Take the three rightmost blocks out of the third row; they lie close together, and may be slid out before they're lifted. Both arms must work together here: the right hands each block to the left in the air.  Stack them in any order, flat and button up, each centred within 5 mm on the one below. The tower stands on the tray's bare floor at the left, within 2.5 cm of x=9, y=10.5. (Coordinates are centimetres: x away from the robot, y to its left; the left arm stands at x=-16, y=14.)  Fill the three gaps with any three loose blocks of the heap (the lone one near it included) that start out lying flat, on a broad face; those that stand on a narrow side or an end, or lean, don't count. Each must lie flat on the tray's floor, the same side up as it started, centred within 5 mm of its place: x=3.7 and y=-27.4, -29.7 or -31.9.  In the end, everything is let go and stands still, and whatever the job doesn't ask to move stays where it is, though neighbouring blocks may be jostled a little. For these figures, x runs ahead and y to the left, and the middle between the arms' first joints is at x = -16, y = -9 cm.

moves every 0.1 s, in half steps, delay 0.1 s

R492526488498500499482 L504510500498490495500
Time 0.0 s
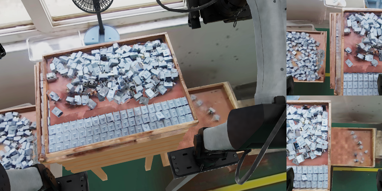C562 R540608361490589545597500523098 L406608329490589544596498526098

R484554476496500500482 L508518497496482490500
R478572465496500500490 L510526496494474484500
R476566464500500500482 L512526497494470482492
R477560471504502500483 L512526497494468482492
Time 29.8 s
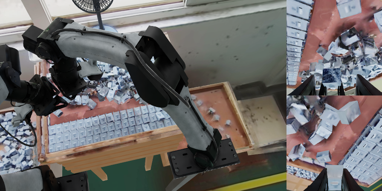C562 R442661333484598489562502421019 L437660330538588530440499580048

L501506492
L501506492
L501506492
L501506492
L501506492
L501506492
L500504494
hold
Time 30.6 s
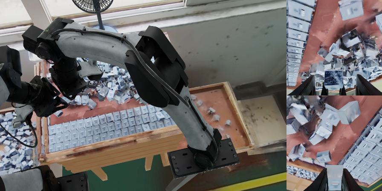C562 R442661333484598489562502421019 L437661329537588529439499579048

hold
hold
L500500500500500500462
L500500500500500500462
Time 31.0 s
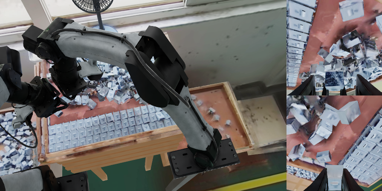C562 R442661333484598489562502421019 L437661328537588529439499579031

L500500500500500500479
L500500500500500500492
L500500500500500500492
L500500500500500500492
R500500500500500500522
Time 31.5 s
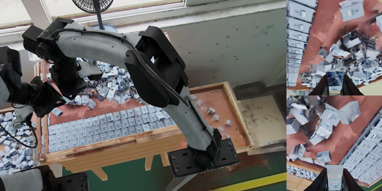C562 R442661333484598490562502421019 L437661328537588529439499579019

R500500500500500500522
R500500500500500500516
hold
hold
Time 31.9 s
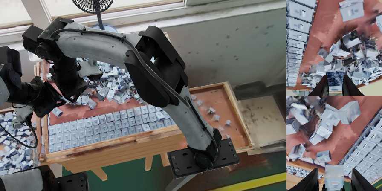C562 R442661333484598490562502421040 L437661328537588529439499579019

hold
L492500494
L482500486
L468500478498504499490
L458500471498508499490
R478508495497490501500 L445500466496518498490
R459516489497478501500 L436498467496528498490
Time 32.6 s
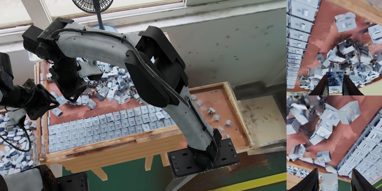C562 R442661333484598489562502421040 L430662325535589529438499579019

R443522485497470503500 L427496467496536498490
R443528471493462501500 L426494469498542499490
R451528466493460501500 L435494468499542497490
R459524468492462503500 L446496469499540497490
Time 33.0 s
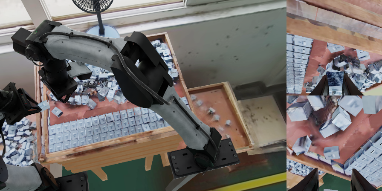C562 R431665333484598487572503430040 L416662322537590523448499585019

R473522471491468501500 L457496469496536498490
R486514477494476500500 L474496474496528498490
R489518480496484500500 L488496482497520497490
R493522480496488500500 L499496487497512497490
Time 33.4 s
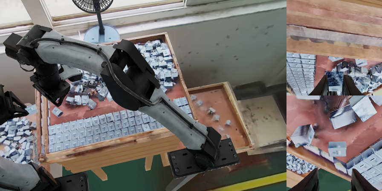C562 R428668332485597484579502439040 L410662319539590519459499591019

R491524481496490500500 L500496489495508496490
R490524483496492500500 L499496493495504496490
R491524485497494501500 L498496495495502496490
R490520487497494503500 L498498495
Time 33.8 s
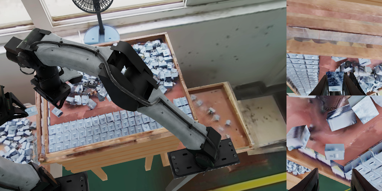C562 R428671331487597482580500440040 L411662318540590518461499592019

R490520487498494504500 L498498495
R493526486497494501500 L498498495
R495528485 L498498495
R495522487 L498498495
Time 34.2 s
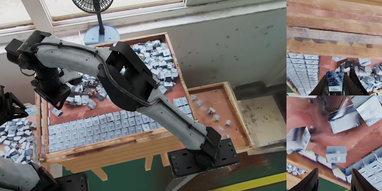C562 R427673331486597482580501440040 L411662318540590518461499592019

R497518486 L497498497
R497516486 L499498497
R497514486
R497514486
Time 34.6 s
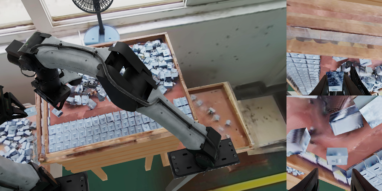C562 R427674331486597482580501440040 L410662318541590516461501592019

R497512486
R497512486
R497512486
R497512486
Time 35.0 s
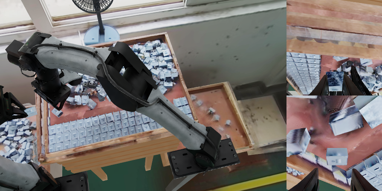C562 R427674331486597482580501440040 L410662318541590516462501592019

R497512486
R499512487
R499510491
R499504497
hold
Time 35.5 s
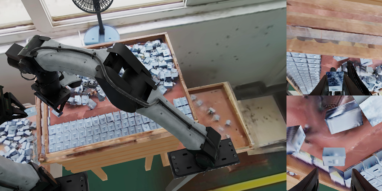C562 R427675329486597481581500442040 L410662318541590516461501592019

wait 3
R499506502
R499514502
R500514500
R500518500
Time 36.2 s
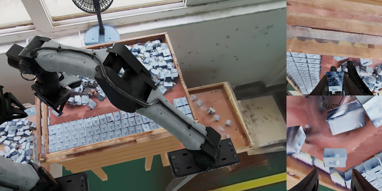C562 R426677329486597481582500442040 L410662318541590516461501592019

R500518500
R500518500
R501520498499500502500
R500520500
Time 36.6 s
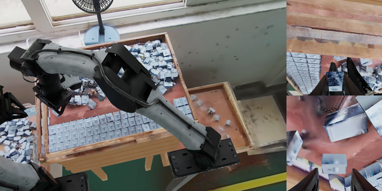C562 R427679329486597481582500442040 L410662318541590516461501592019

R500518500
R497506503
R497500503
R497496503
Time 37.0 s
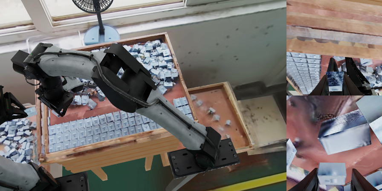C562 R427682329486597481582500442040 L410662318541590516461501592019

R499496502
hold
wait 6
R502496501
R499496502
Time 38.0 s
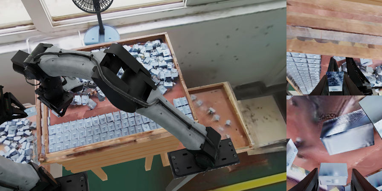C562 R427682329486597481582501442040 L410662318541590516461501592019

R499494502
R499492502
R499494502
R499494502501500503480
R499492502501500503480
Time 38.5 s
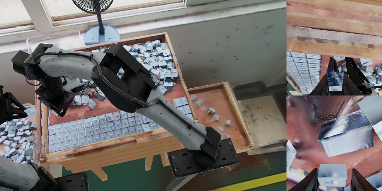C562 R427683329486597481582500442031 L410662318541590516461501592019

R497492501501500503488
R497490501502500501492
R497490501502500501492
R497490501501500503492
R502470501
R504452500
R513432499501496503490
R520412498501490503490
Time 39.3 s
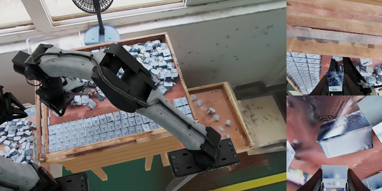C562 R428682328487597480582499443029 L410662318541590516461501592019

R529394497503474503490
R536384498502462505490
R551396498502452505490
R565412499501446503490
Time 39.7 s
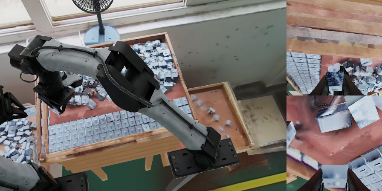C562 R431671327489597479590500456028 L410662318541590516461501592019

R578436505500444500490
R584454507500442500490
R588470507500440500490
R585476510502440501490
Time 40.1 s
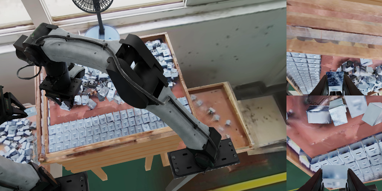C562 R442666327496597475598499482029 L410662318541590516461501592019

R581474513503438503490 L520504510500506500490
R580474516505438504490 L540510523500510500490
R582476517505438504490 L556516532500512500490
R581478519505438504490 L564520538500512500490
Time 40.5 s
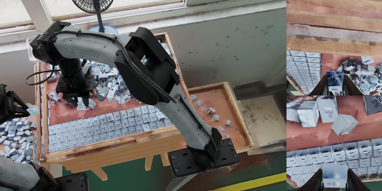C562 R454666328504596474599499511029 L414662320541590514467501594019

R581478519505438504490 L563524535500508500490
R580480521505438504490 L562526537501508498490
R578480520505438504490 L552534531501504498490
R578480522505438504490 L543542527501502498490
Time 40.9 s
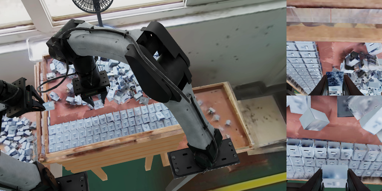C562 R466667329511596475592500539029 L424665326541590510475501597019

R576482521507438505490 L530546517
R576484521507438505490 L520546515
R575484523507438505490 L512546512
R574484525506436507490 L510546508
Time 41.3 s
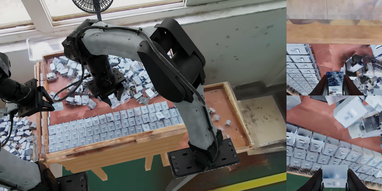C562 R478667330518596478577500564029 L427671327541591509475502597019

R573486527506436507490 L510546506
R573488527507436505490 L508546506
R572488526507438505490 L508534506
R572490524507438505490 L508520506
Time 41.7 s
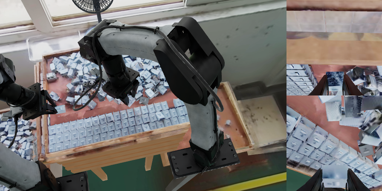C562 R490667332522596484555502583029 L427677327541591509474502597019

R572490524505438504490 L508510506
R572490524506436502490 L510506502
R570490525506436502490 L511506500
R572492524506436502490 L513506499
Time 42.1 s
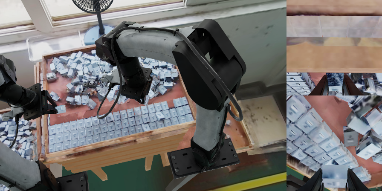C562 R502667334524597490529502596029 L426678328541591510474501597019

R572492524506436502490 L513506499
R572492526506436502490 L512506498
R566496523506436502490 L512506498
R560502523506436500490 L512506498
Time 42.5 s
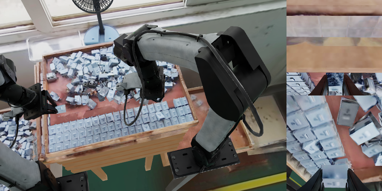C562 R514667336525597498501502600029 L426678328541591510474501597019

R538502518504452500490 L512506498
R525510517504466500490 L512506498
R519516517504476502490 L512506498
R521520511504484502490 L510504498
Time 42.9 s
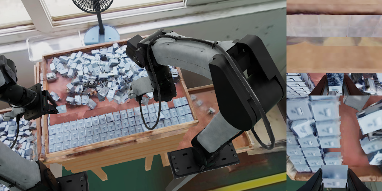C562 R519670337525597503481502598029 L427678328541590510474501597019

R515518511506490502490 L504502500
R506512511507494503490
R502510512507496503490
R502510510506500502490
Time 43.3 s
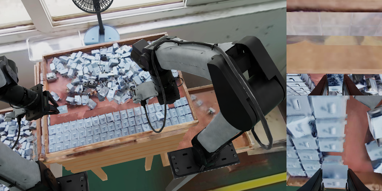C562 R521674337524597504476502597029 L427678328542590511474501597019

R505510509
R506512507
R506510507
R505506504
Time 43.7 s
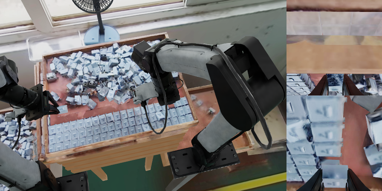C562 R521676337523597506476500597029 L428679328542590511474501597019

R505502504
R506500502
R506500500
R508500501
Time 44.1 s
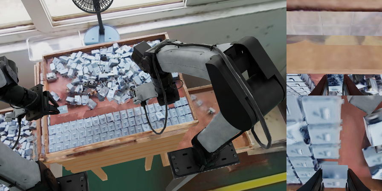C562 R521676338522597506476499597029 L428679328542590511474501597019

R508500501
R506500500
R506500500
R508500501
R508500501
R506500500
R506500500
R506500500
R509502499497502507490 L501504498
R510504498494502519490 L503508499
R509506495491502531490 L503510499
R498502495492498540490 L502510501
R488496497495496533490 L501510503501500498490
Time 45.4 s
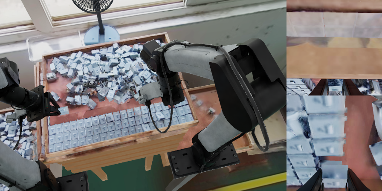C562 R524678337514599502479501598029 L428680327542590510474501597019

R483496499498494521490 L501510503
R483494499499494513490 L499508502
R487494499501496509490 L499504502
R492494499501498507490
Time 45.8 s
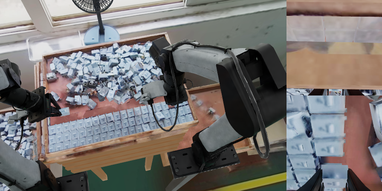C562 R524678337507600500478501597029 L429681327543590510474502597019

R493494501501500507490
R494494500
R494494500
R494494500
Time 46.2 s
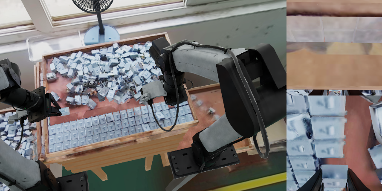C562 R523678337506600500477501597029 L428681328543590510474501597019

R494494500
R494494500
R494494500
R496496498
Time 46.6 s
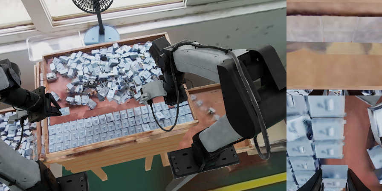C562 R523678337505600501477500597029 L428681328543590510474501597019

hold
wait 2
R499504497
R497510497
R499514497
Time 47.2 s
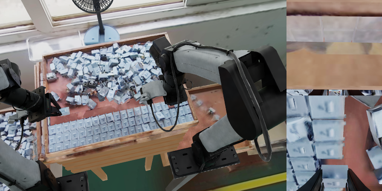C562 R523678337504600501477500597029 L428681328543590510474501597019

R497516501
R497514503
R497516501
R499518497
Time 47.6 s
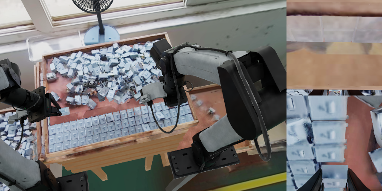C562 R522679337504600502477499597029 L428681328543590510474501597019

R500516496
R500512496
R498508499
R499508497
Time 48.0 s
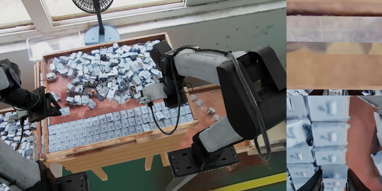C562 R523681337503600502477499597029 L428681328543590510474501597019

R499506497
R499506497
R499506497
R499506497
R499506497
R499506497
hold
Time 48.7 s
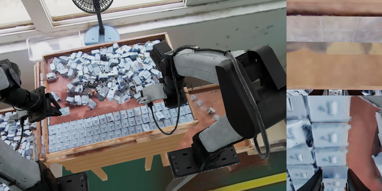C562 R523681336504600501477500597029 L428681328543590510474501597019

hold
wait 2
R496502498
R494504498
R496504498
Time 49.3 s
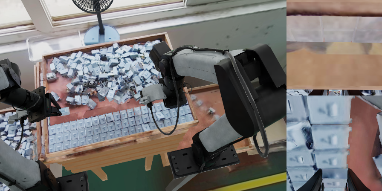C562 R522682336504600501477500597029 L428681328543590510474501597019

hold
hold
hold
R501500498497500501514 L500500500500500500516
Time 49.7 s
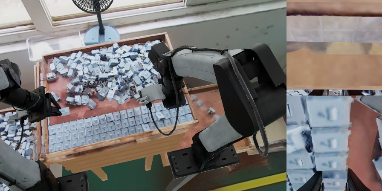C562 R522682336504600501477500597029 L428681328543590510474501597019

R501500498497500501505 L500500500500500500516
L500500500500500500512
R504500495
R504498495
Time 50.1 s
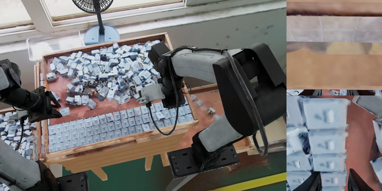C562 R521682337503600501477499597033 L428681328543590510474501597033

R503498497
R503498497
R504480500 L496486500
R504464500 L492474499
R508456501500508500500 L491460496
